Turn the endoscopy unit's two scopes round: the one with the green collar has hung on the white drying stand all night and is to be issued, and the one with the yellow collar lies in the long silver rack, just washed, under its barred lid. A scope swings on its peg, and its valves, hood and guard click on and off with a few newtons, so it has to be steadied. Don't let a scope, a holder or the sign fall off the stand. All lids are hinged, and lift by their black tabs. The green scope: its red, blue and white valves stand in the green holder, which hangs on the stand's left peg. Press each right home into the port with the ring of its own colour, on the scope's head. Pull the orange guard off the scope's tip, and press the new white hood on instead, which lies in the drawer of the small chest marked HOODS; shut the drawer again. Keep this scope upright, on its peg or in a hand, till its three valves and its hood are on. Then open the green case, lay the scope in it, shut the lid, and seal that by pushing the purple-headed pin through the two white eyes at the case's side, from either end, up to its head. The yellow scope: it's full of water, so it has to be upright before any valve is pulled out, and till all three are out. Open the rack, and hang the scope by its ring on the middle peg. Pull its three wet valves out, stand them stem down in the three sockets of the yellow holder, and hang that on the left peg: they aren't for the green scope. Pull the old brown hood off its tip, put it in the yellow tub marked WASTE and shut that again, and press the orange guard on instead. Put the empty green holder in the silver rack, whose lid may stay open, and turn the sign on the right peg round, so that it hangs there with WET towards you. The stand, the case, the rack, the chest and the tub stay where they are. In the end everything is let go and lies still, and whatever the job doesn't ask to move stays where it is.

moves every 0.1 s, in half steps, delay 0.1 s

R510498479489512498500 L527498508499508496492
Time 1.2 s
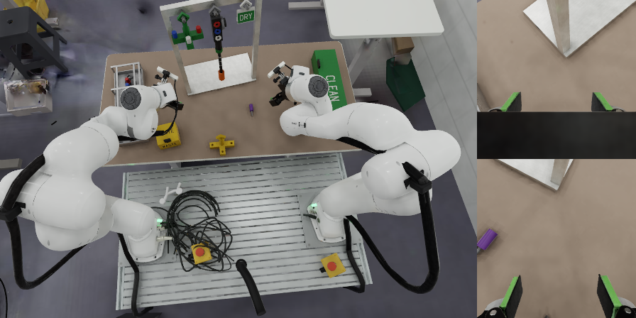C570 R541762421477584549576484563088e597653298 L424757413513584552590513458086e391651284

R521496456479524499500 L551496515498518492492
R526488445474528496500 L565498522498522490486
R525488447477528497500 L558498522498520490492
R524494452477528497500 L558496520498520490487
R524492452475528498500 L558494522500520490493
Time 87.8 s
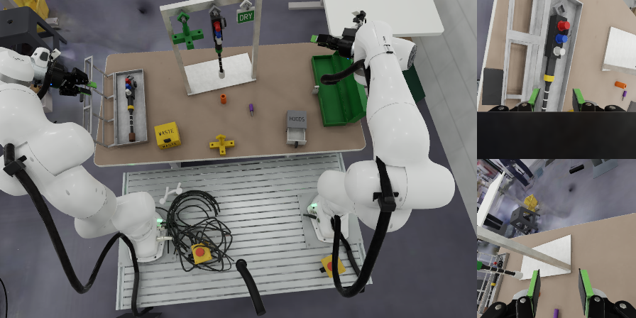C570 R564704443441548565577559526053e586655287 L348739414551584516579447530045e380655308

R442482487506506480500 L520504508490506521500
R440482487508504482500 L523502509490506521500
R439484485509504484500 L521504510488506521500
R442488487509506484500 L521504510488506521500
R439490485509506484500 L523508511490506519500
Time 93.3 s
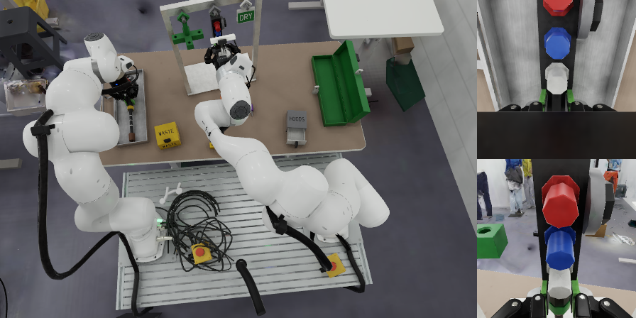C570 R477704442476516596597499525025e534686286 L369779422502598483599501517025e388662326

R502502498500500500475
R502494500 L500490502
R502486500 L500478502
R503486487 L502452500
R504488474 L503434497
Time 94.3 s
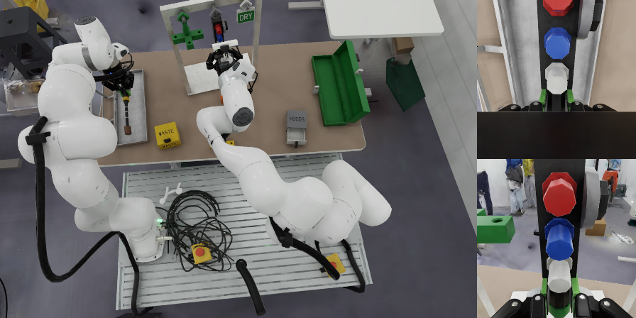C570 R479703433476517596597499525025e536687277 L370758423502599483599501517025e389659321

R503494485 L500474498
R503494487 L502478498
R505496485 L502476498
R506496480 L502470498
R504498483 L499476496
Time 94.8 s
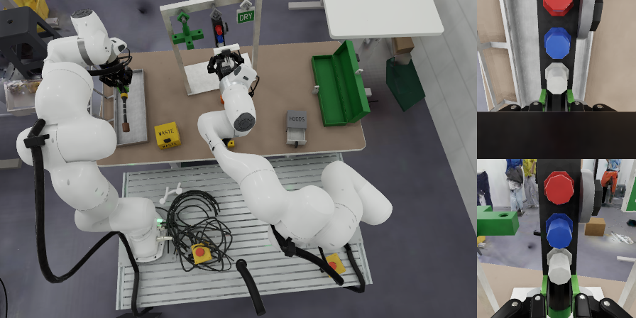C570 R480702430476516596597499525025e537688273 L371753423502599483599501517025e389659319

R503500487 L499482496
R503502487 L500482498
R503504485 L500478498
R503504485 L500480498
R502506489 L500486498
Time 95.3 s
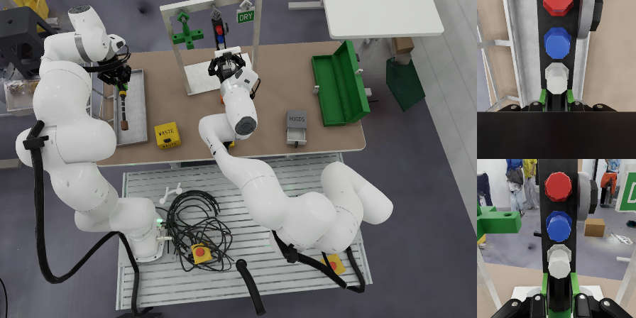C570 R481701427476515596597499525025e538690270 L371749423502598483599501517025e389658318

R501508494 L500492498
R499510496 L499494496
R499510496 L497494497
R499510496 L497494497
R499510496 L500496498
R499510496
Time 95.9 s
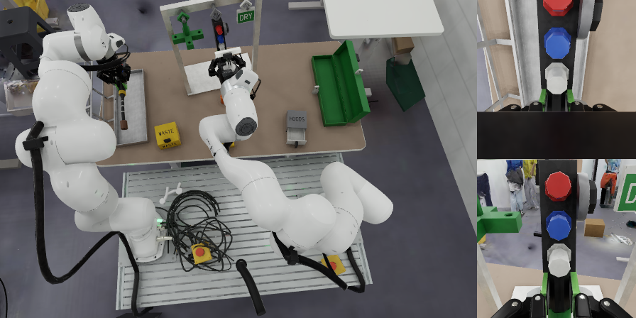C570 R481701427476515596597499525025e538690269 L371749422502598483599501517025e389658318

R499510496
R499510496
R499510496
R499510496
R499510496
R499510496
R500504498
R500500498
R500496500
R500492500500500500490
R500492502
R500492502
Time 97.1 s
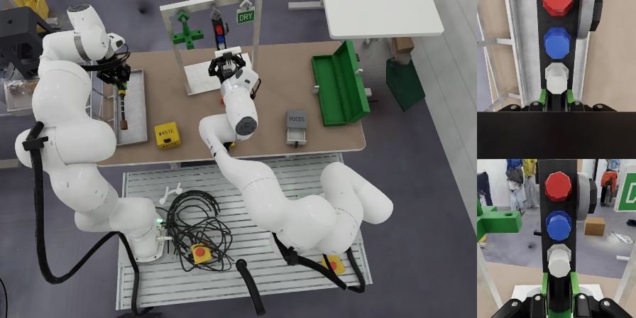C570 R481701427476516596597499525025e538690269 L371749422502598483599501517025e389658318

R500492500
R500492500
R500494500
R498496500
R498496498
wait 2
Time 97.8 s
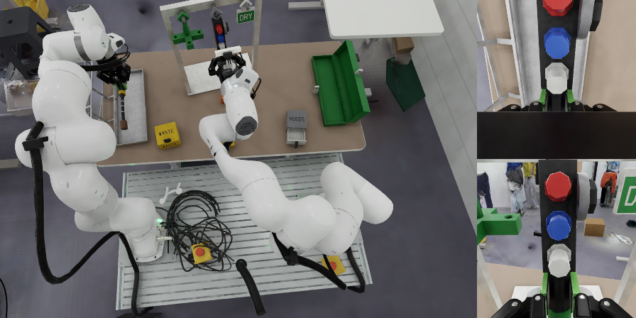C570 R481700427476516596597499525025e538691268 L371749422502598483599501517025e389658318

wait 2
R501498496
R502498491
R504496489
R505498487
R506496488
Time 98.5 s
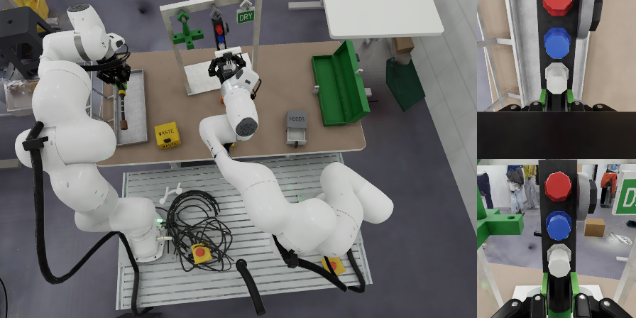C570 R481699425476516596597499525025e539692266 L371749422502598483599501517025e389658318

R506496488
R505496487
R507494484
R506494482
R505496485
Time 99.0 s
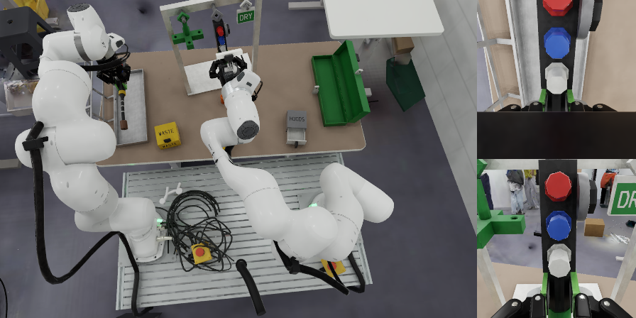C570 R482697421476516596597499525025e540694262 L371749422502598483599501517025e389658318

R505496487
R506496488
R505494487
R504496489
R503500495
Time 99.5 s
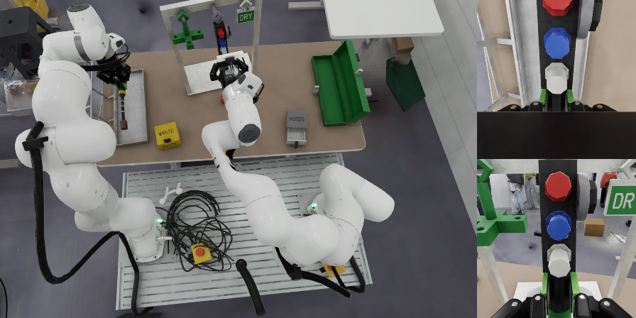C570 R483696418476516596597499525025e541697259 L371749422502598483599501517025e389658318

R504502499
hold
hold
hold
R529510502495502507490 L518478496508490508490
R556518502491504514490 L536454494516480517490
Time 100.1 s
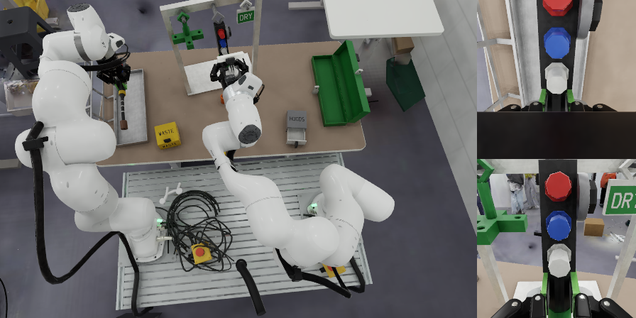C570 R487697419477517596597503523025e544693259 L373746423499599487597504523025e390656313

R572524500487504517490 L548440487521480522490
R565520498487504517490 L542448486519478520490
R561520498489504515490 L537458492519478520490
R564522500489504515490 L541454491519480520490
R564522500487504517490 L546452487521482520490
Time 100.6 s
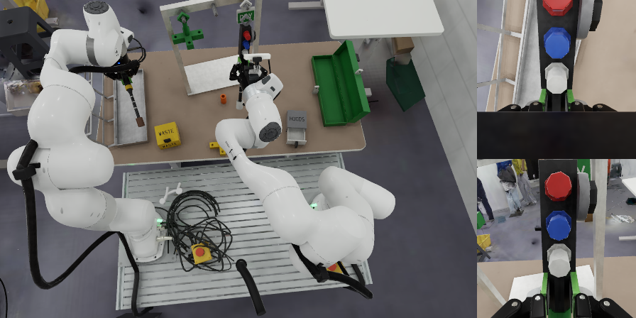C570 R505703419478524595596522517025e558677263 L385731420480598504589516543025e393652298

R566520499487504517490 L544458486522482517490
R563518498489504515490 L546466487524484517490
R560522495489502515490 L548468485524486517490
R564522500489502513490 L551470482526490517490
R562524502488502511490e562478511 L551474482526492515490
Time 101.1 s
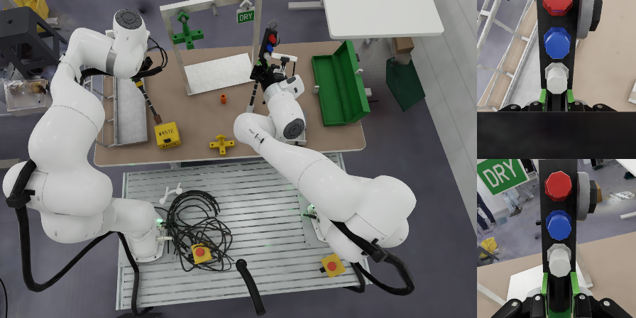C570 R521708420478531593593536510025e576663272 L398722416466592520580517557025e395651286

R559522505486502511490e547490498 L553480482528494514490
R558524503486502509490 L555482481530494514490
R559526505485500505490 L559484480532496513490
R555526508484498502490 L559486478530498514490
R554524512482498500490 L559486478530498514490
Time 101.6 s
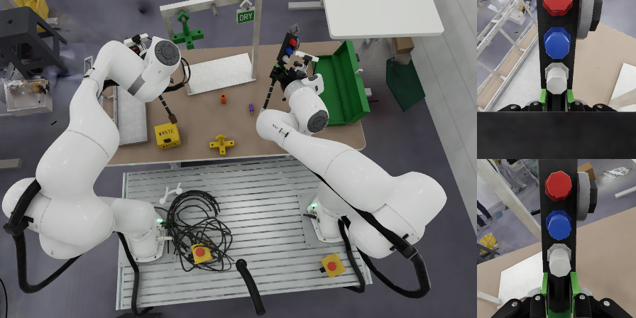C570 R538717422477544587590544502025e587660273 L415716410452576545576510565025e398653272

R556524514481498498490 L559486478532498513490
R553528517481496496490 L559484480532498513490
R553530519480496494490 L559484480530498514490
R552532521479494490490 L557484481530498514490
R550530521479494488490 L557482481530500514490
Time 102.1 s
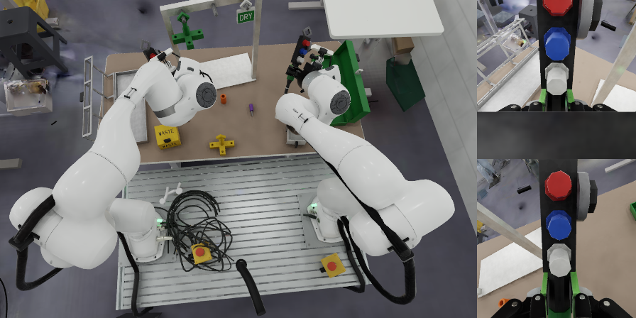C570 R552725426477559578592539497025e588660273 L431713404445556561575501567025e402654266

R550530523477492487490 L556482485530502514490
R549532528476492485490 L556482493527502512490e514498515
R548532532476492485490 L556484502523504511490e512494528
R546534531476490485490 L558486509518504508490
R547534528476490485490 L555484516516508509490
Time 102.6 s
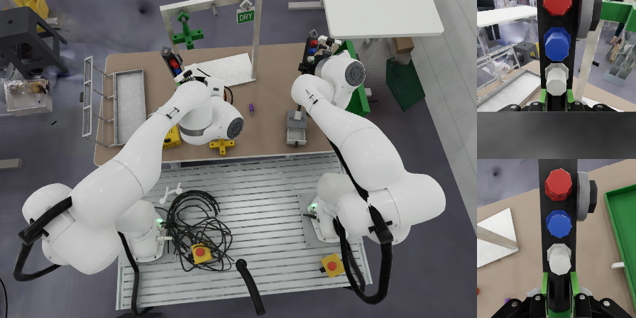C570 R566734432481577561597526497025e583657282 L446709402443534575578494563025e406654268

R550532530476492485490 L554484521514510509490
R548532530476492485490 L552484529512512508490
R545534529474492485490 L553484535510512506490
R545532529476492485490 L551484544507516505490
R546532531476492485490 L549486546503518505490
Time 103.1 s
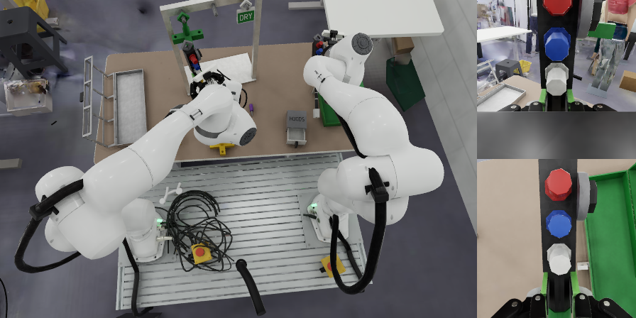C570 R582745439491592538600510500025e586654301 L462705410452522585586494550025e409653278

R545534529476492485490 L546486551501520506490
R545534529476492485490 L547486553501520506490
R543538525481492488490 L549486554501520506490
R536540523483494489490 L549486554501520506490
R519524512490498494490 L528490533501510504490
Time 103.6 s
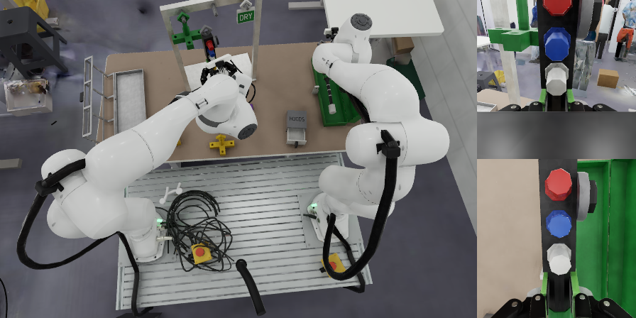C570 R594756445500598521600499505025e593654317 L474702423468518593594498533025e409653287

R510522510 L517492523500508502490
R511528504498498498490 L520492518500508502490
R517540504 L522490524500508502490
R508522508 L509498521
R503512503 L507498511500502500490
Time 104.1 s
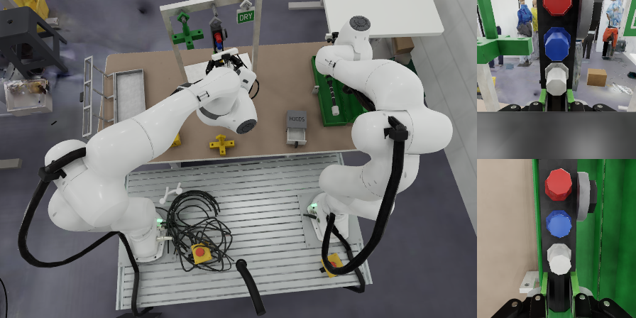C570 R598762446501598519600498506025e597655323 L478701427472518594596500528025e409653292

R500512500 L505494505
R504520501 L506494507500502502490
R503518505 L502496510
R503512503 L504498509
R500512502 L504496509500502500490
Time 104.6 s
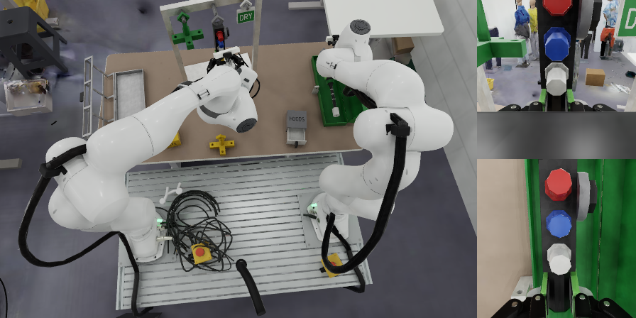C570 R599766446501598519600498506025e599656325 L479701428474517595596501527025e409653294

R502512502 L504496507
R503514503 L501498506
R500508502 L499498506
R497502503 L501498506
R494498501 L501498504
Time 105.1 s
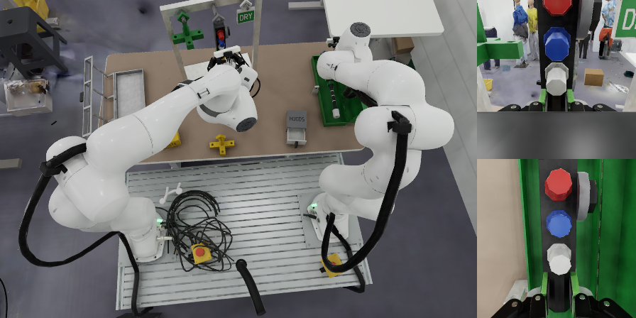C570 R600768446501598519600498506025e599656326 L479701429474517595597501526025e408653295

R496498501 L501498504
R496498501
R496498501
R496500501
hold
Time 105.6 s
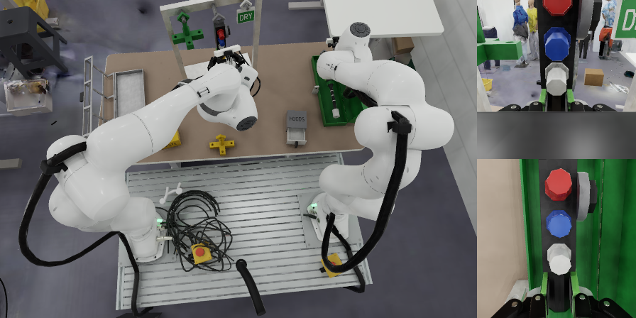C570 R600768446501598519600498506025e600656327 L480701429474517595597501526025e408653295

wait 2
R500508500 L499502504502502498490
R500516498500498498490 L498502509
R500520498 L496506511
R500520500 L496506509502500498490
R502518500 L497502513
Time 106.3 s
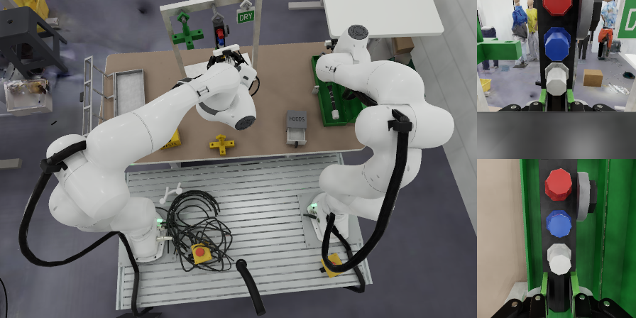C570 R599772446501598519600497507025e600656328 L479701431475516595597499525025e408654297

R503520497502500500490 L495500515
R503516495 L496500517
R503514493 L498500517
R503512493 L498500517
R503512493 L496500517
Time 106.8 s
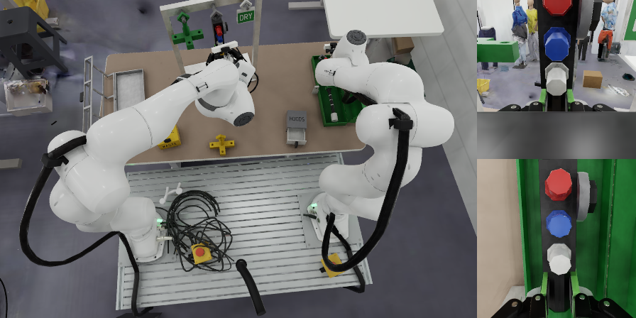C570 R600776444501598519600497507025e601657329 L478701435475516595597499526025e408654300

R503514495 L496500517
R502514500 L495500515
R503512503 L498500517
R500510502 L496500517
R500508502 L498500517
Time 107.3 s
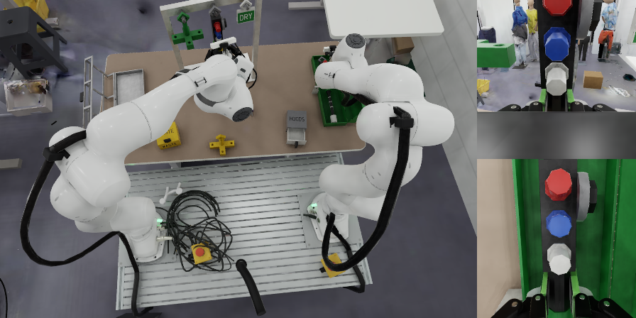C570 R600778444501598519600497507025e601657330 L476701440475516595597499526025e407655303

R500506502 L499502513
R502508502 L499506506
R502510502 L500512502
R500510500 L500512500
R500508500 L500506498
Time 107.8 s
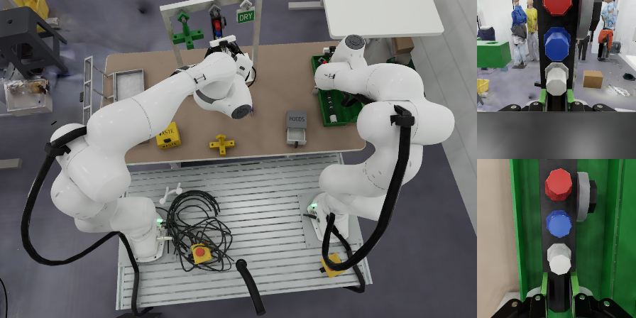C570 R600780444501598519600497507025e602657330 L476703441475517595597499525025e407655305

hold
hold
hold
R502502500500500498515 L500500498500500500525
R502502500500500498515 L500500498500500500525
R502502500500500500515 L500500498500500500525
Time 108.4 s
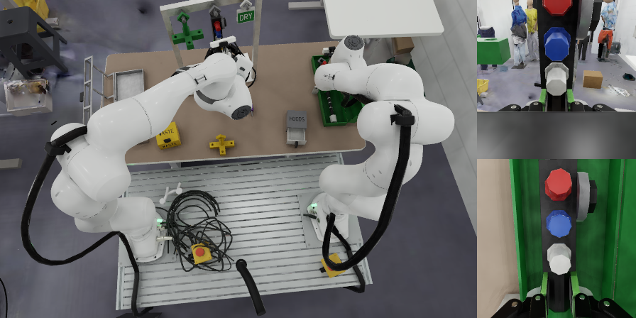C570 R600780444502598520600496507036e602657330 L476703441475516596597499525030e407655305

R500502500500500500509 L498500500500500500524
R498472500 L498506500500500500515
R498442498 L500506500500500498506
R498422498499500504500 L510502471
R498428500498502511500 L516500443
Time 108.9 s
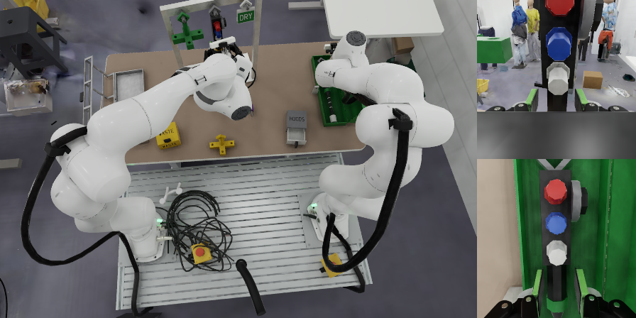C570 R600769445500598520600498506040e600656327 L478704438476517596597498525050e407654301

R502436510497504521500 L512496427498500500500
R503434514496504528500 L505494433496500501500
R499430515497504533500 L487488454483500498500
R499432515497504533500 L476480465472500496500
R499434515497504533500 L465466471466502495500
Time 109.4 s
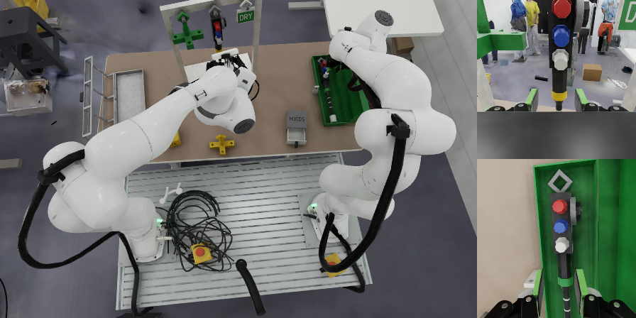C570 R600751449475595519597525501040e600655324 L476699424476530593597500525050e407653286

R500432516497504531500 L463472472464504494500
R506442517499504533500 L459476474461502492494
R512450516499504533500 L460470478464502494494
R524464517500504535500 L463470482463500492500
R531470518502506534500 L461470482465500491500
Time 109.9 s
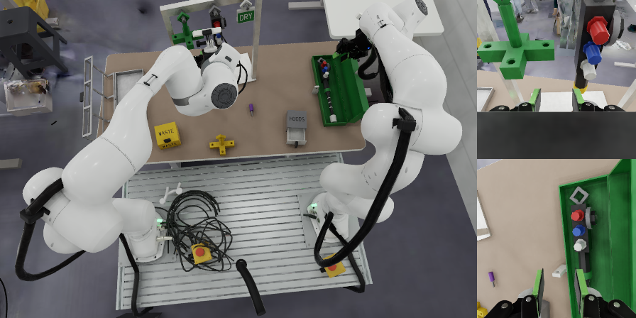C570 R603739453451585520586550496040e606657327 L467692419480557580597501523044e404653277

R541482517502506536500 L460468487465500490500
R546490514502506536500 L459466491464498488500
R555500516504506536500 L468474495472498492500
R561506517506508536500 L481482498480500494500
R561506515504508536500 L489492498487498495500
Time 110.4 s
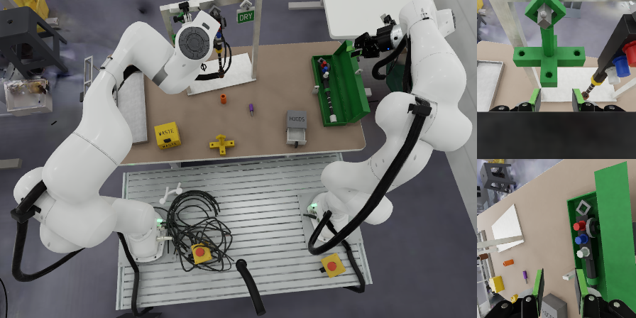C570 R617738457428564527565576492040e619662335 L458685417484577562597500524044e400652278

R559504517505506538500 L485488497487498495500
R559502517505506538500 L490490500489500496500
R561506517504506536500 L494494499493500497500
R550510513506506536500
R540514512506508536500
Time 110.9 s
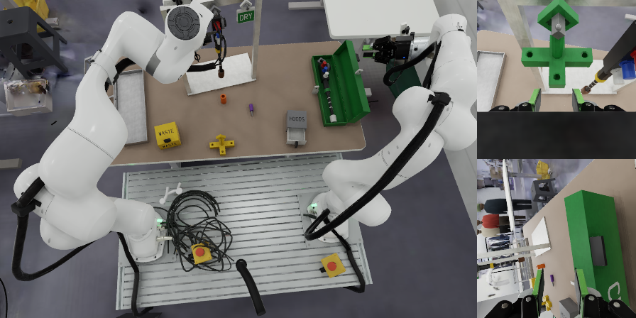C570 R633740461413535535534593491040e635673342 L455683417486581556597499525044e400652281

R526522506504508536500e542542521
R522524505506508537500
R513530505506508537500
R509536502506508537500
R504530499506506534500
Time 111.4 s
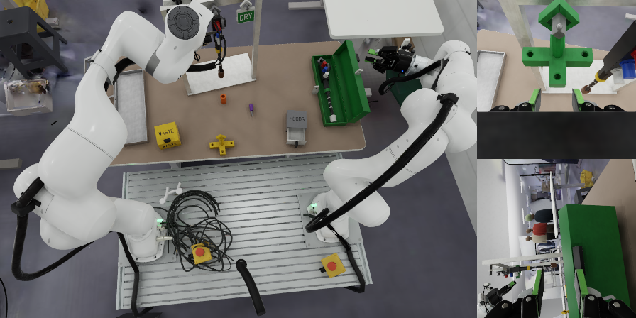C570 R638751462410499544496600494040e647686346 L455683416486582556597499525044e400652281

R502524500504506528500
R500516500505504521500
R500506498503502512500
R502504500502502510495
R502502500502504510495
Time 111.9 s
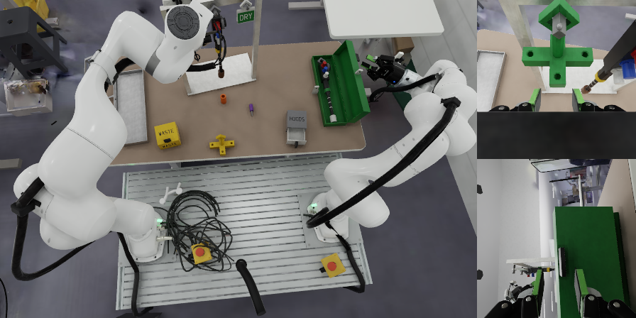C570 R639755462413485547481598496037e653694348 L455683416486582556597499525044e400652281

R500510498503504514495
R500512498503502514500
R502506500503502512500
R502506502503502512500
R502500500504502507500
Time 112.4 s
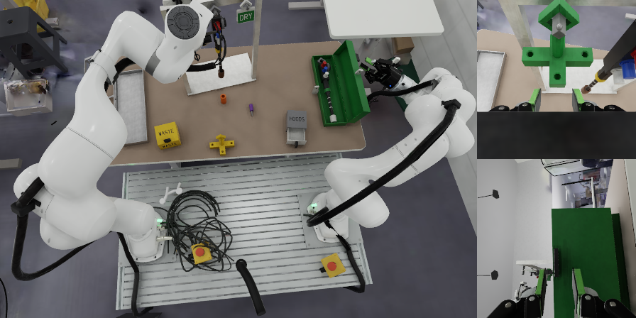C570 R639759462416476549472596497035e655698348 L455683416486582556597499525044e400652281

hold
R502492500
R500492500
R500496500
hold
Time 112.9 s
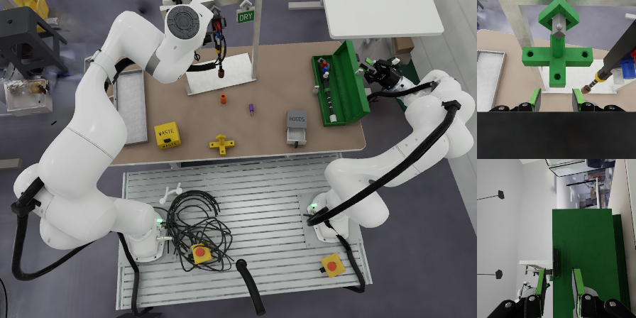C570 R639759462417475549470595499035e656698349 L455683416486582556597499525044e400652281

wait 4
R489496507 L498504509
R478490513 L496508519
R469488517 L496508526
R471490517 L496506526
R474492514 L495506522
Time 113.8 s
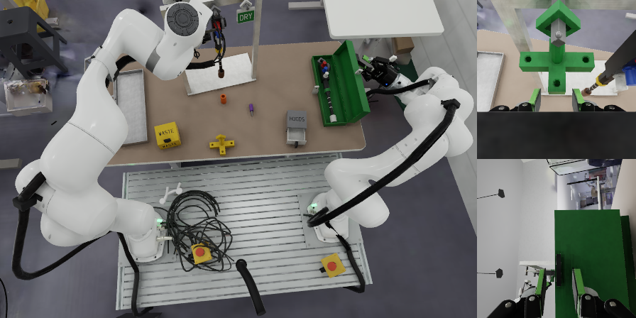C570 R633756465416475548470595499035e654697349 L454685421486582556597499525044e400652284

R474492514 L495508522
R484494510500500500465 L494508520
R495498505500500500465 L495508515
R504502501500502500468 L496510511
R502502500500502500478 L498512511
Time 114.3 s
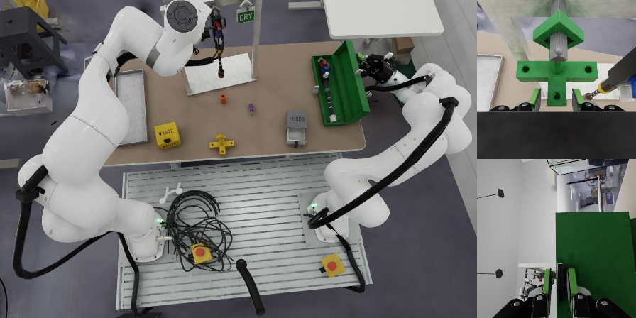C570 R631755466416475549470595499009e653696350 L453688425486582555597499525044e401652287

R498502500500500500488 L497508507500500500460
R498500500500500500493 L499502504500500500460
R498500500500500500493 L498498500500500500460
R500500500500500500493 L500500500500500500469
R488490501500500484493 L500500500500500500475
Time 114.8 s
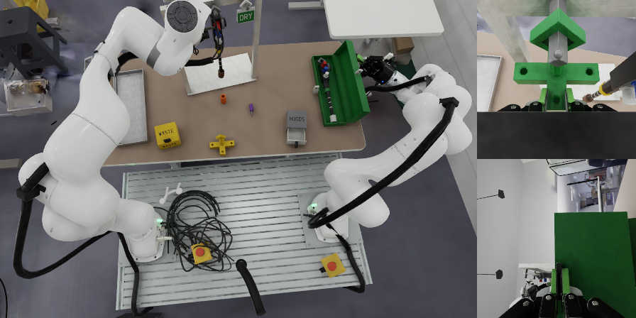C570 R631755466416475549470595499007e651693349 L453688425486582555597499525025e401652287

R475480499503500467493 L500500500500500500475
R467476499500500457493 L500500500500500500475
R469480497499502461493
R472484496503502467493 L500496500
R470486494502500465493 L500492500
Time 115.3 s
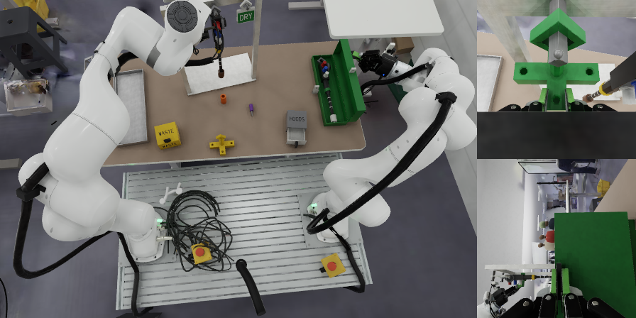C570 R622750466413505548507600501007e639679345 L453688425486582555597499525025e401652287

R468488495502500463493 L500488500
R468488495502500463493 L500490500
R468492495502502463493 L500494500
R468494495502502463493 L500494500
R468496495502502463493 L500494502
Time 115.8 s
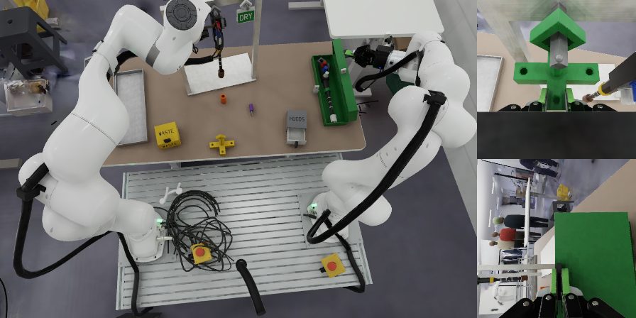C570 R613748466420535549542591504007e625666339 L453686425486582555597499525025e401652288

R466498495502500463493
R466500495502500463493
R466502495502500463493
R468504495502502463493
R469506497502502463493
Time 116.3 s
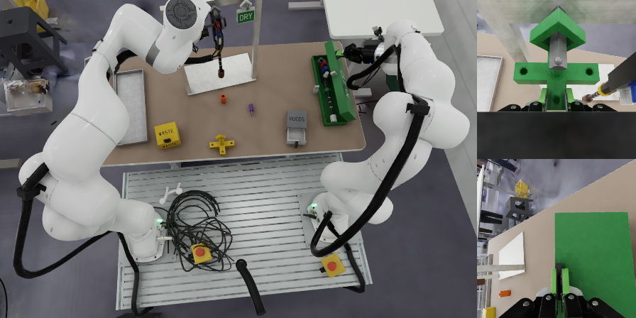C570 R604750465435557550568573505007e612660333 L453686426486582555597499525025e401652288

R470510496502502463493
R471510498502500463493
R473514498502502463493
R475516498502502463493
R475518498501502461493
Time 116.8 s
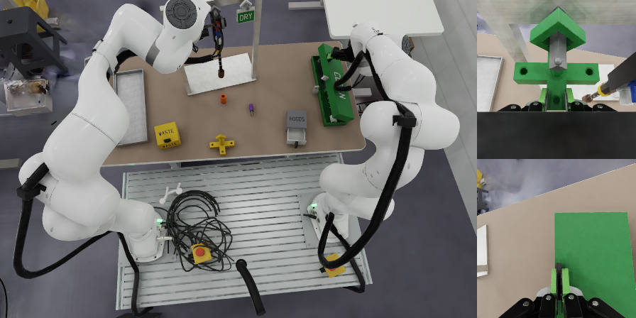C570 R596755464461577551591541507007e602657328 L453686426486582555597499525025e401652288

R477520497501502461493
R481522498502502465493
R487518499502502471493
R492516500501502477493
R498508500501502487493
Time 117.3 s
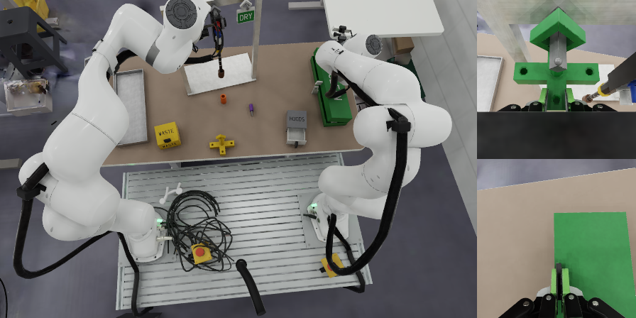C570 R591760464483583553598516507007e599656328 L453686426486582555597499525025e401652288

R498508502502502489493
R498510502501500487493
R496514501502500483493
R496512501500500484493
R498512502501502485493
